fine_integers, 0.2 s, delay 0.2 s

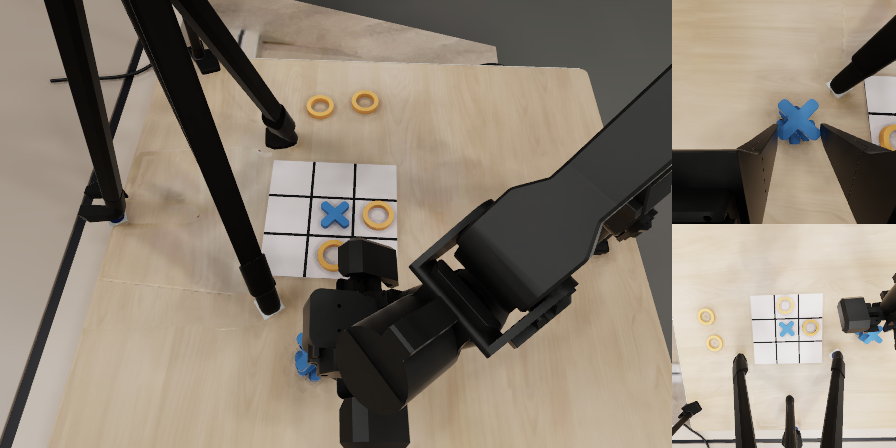R 308 189 64, 57 5 -82, 8 -100 -1, 34. Camera 295 285 544, 3 -46 -89, -100 -7 0
30808,18880,6360,-29692,-1167,-9246,3431

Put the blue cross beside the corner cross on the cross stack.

30775,18831,4575,-29742,-1166,-9255,4956
